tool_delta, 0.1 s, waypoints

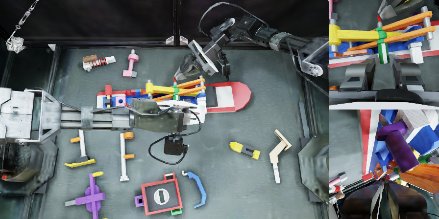R 14 765 391, -72 50 -48, 25 -46 -85, 0. L 7 760 297, 2 87 49, 100 1 -7, 19. Camera 849, -4 94 35, 100 4 0

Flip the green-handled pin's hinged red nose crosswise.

R500495506500500499500 L500500500501500500488
